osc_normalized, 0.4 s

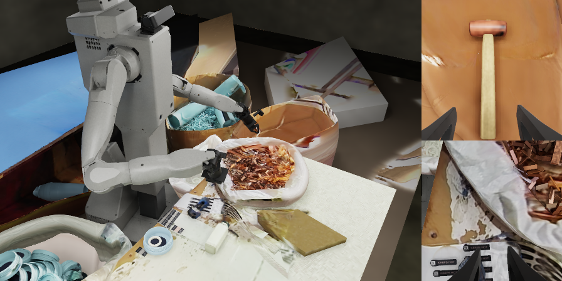R 469 -206 103, -2 44 -90, 100 -2 -3, 26. L 449 611 -126, 43 35 -83, 64 -77 0, 59. Camera 886 -1454 1222, -28 78 -56, 94 34 0

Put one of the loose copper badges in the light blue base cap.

[0.138, 0.345, 0.003, -0.046, 0.022, 0.052, 0.41, 0.000, 0.000, 0.000, 0.000, 0.000, 0.000, -0.33]
